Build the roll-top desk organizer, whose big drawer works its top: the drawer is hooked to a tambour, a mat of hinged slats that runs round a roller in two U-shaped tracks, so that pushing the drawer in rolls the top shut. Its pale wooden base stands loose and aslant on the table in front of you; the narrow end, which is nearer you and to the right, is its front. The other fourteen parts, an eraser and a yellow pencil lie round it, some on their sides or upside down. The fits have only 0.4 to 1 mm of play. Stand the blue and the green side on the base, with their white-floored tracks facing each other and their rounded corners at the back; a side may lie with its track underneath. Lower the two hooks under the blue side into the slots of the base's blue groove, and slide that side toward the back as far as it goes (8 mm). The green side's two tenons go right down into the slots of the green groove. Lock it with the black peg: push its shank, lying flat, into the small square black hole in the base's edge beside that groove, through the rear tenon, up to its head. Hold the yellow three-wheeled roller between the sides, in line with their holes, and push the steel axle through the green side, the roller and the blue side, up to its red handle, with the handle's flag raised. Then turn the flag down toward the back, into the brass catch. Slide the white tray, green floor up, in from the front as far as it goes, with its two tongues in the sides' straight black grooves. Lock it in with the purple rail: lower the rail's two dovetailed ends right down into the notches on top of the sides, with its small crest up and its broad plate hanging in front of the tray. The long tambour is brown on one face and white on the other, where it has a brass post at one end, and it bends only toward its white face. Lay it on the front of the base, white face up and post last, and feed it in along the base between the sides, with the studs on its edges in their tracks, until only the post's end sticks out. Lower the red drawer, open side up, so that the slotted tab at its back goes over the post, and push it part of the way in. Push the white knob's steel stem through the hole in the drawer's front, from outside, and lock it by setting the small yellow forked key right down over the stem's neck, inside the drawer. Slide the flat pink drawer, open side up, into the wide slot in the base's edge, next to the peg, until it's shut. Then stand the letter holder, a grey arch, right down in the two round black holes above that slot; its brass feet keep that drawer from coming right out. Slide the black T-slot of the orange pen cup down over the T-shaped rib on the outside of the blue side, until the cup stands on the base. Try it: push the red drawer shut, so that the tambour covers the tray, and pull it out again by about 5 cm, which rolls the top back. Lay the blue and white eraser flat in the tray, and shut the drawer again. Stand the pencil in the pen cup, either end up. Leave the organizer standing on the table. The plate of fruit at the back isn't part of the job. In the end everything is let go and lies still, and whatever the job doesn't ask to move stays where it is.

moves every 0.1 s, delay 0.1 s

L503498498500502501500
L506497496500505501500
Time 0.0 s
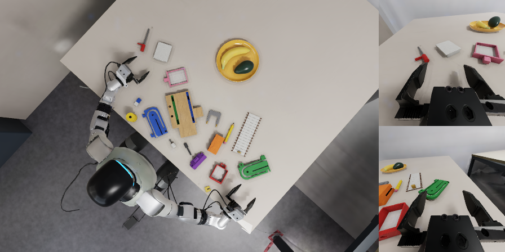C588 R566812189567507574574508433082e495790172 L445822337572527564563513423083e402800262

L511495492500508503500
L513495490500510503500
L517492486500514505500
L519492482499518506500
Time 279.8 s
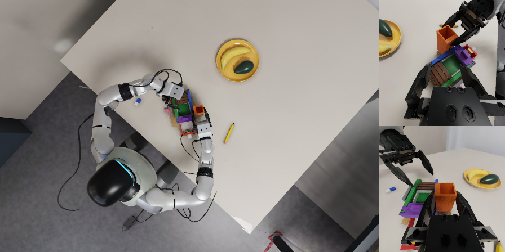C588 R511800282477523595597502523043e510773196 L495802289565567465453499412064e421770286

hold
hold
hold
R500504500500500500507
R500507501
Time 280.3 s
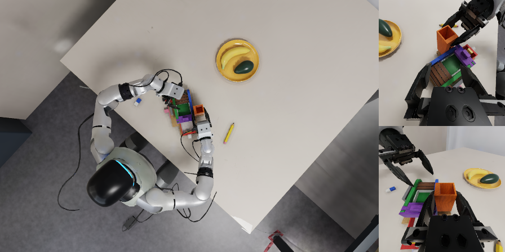C588 R511800282477524594597503523043e510774196 L495802289565567465453499412064e421770286

R499506501
R498505500
R499506500
R499508500
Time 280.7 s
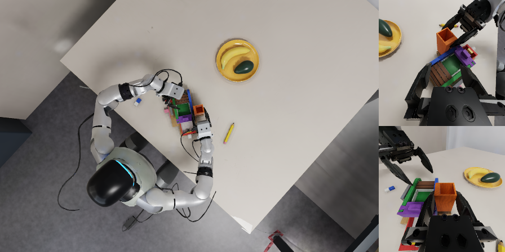C588 R511802282477523595597503523043e510775196 L495802289565567465453499412064e421770286

R499509500
R499511499500501500500
R500512499
R500510499
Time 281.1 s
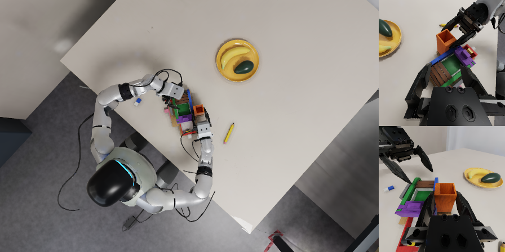C588 R511804282478522595597503522043e509776197 L495802289565567465453499412064e421770286

R499504499
R499502499
hold
R500502499
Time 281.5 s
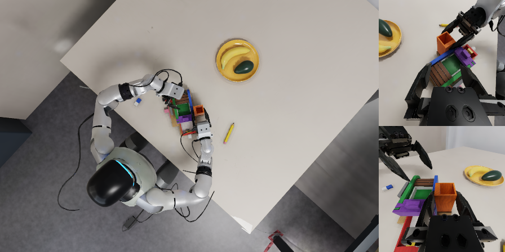C588 R511805282478523595598503522043e509777197 L495802289565567465453499412064e421770286

R500502499
hold
hold
hold
hold
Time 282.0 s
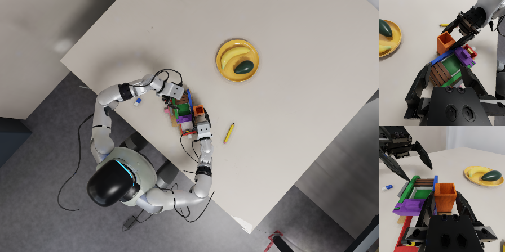C588 R511805282478522595598503522043e509777197 L495802289565567465453499412064e421770286

R500501500499500500514 L498499500501502500493
R500501500499500500509 L497498500503504501493
R501494493 L495497501505507501492
R501488487500499500500 L493498502506508502495
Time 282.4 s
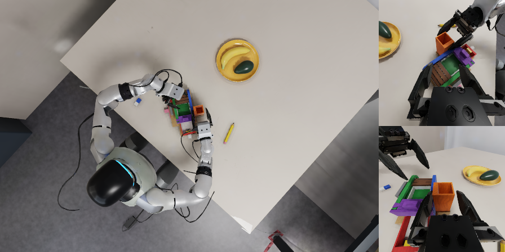C588 R512805281480523595598502520052e509776195 L494801289563568463449501414056e421769287

R500480480499499500500 L488498502508512503494
R498473480499499501500 L485498502510515503500
R494472474494499500500 L482499502510516503494
R489471472490499499500 L481500502510516503495
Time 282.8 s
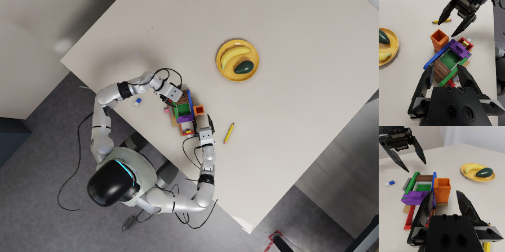C588 R514801273480528594598501520052e511770188 L491800289556573461437507422050e420767287

R488478477491498500500 L485500502508512503500
R483491475488498500500 L484501502508513503500
R482499470485498500500 L481501501509514503500
R486499474488499499500 L484501502508512502500
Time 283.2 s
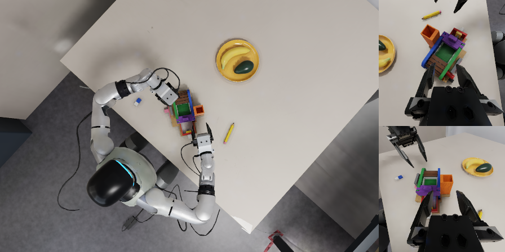C588 R511795263481542589598502520052e511760180 L485800289547578460425512435046e419765287

R484507475487498500500 L483501502508512502500
R483512472486498499500 L482501500508514502500
R487511474487499498500 L483501502508512502500
R486520480487499499495 L481502501508513502500
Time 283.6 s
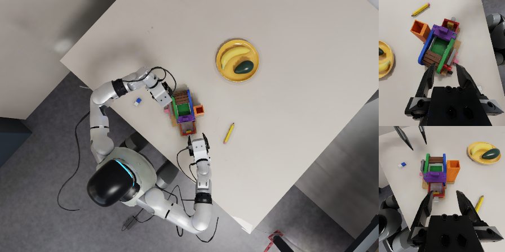C588 R507798252482559579598503521052e509754174 L478800289539584461415516450046e416764287

R486529484487499499495 L478502500509515503500
R490524488490499499500 L482502501507512502500
R493522493492498498500 L480504500508514503500
R495522498494499499500 L476505501509516503500e491489499
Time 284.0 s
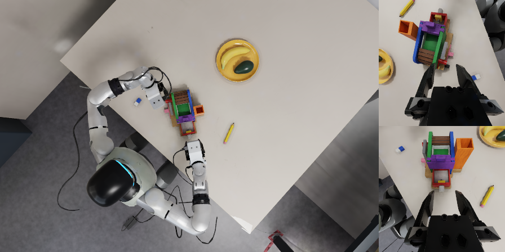C588 R504806248482568571598504521048e508754173 L473799289532587464409519464046e414762287

R495520501496499500500 L470506502511518504500e487487498
R499515501 L469507500510519505500
R500507502 L472508497509519504500
R500502502 L471508500510519504500
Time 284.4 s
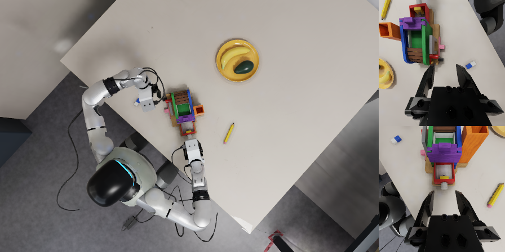C588 R502812248481572567597505522048e510756176 L464800290522593470403519487046e410759287

L470510501511519504500
L471511500511520504500
L472512501511520504500e489491496
L474514501511520504500e491491496
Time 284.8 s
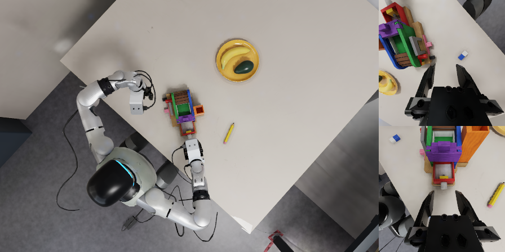C588 R502812248481572567597505522048e510757176 L454803291513597480402515512046e406758285

L474518500510519505500
L475522499510519506500
L477524500510518505500
L480523500509517504500
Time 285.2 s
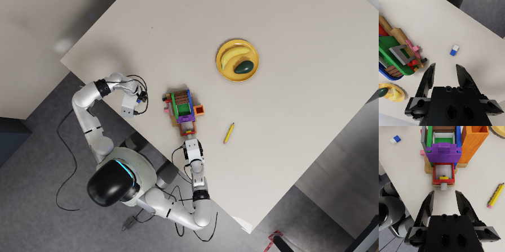C588 R502812248481571568597505522048e510757176 L447808291506599491407508536046e403756284

L486519500507512503500
L490515501506510502500
L493514501505509502500
L492513501505508502500
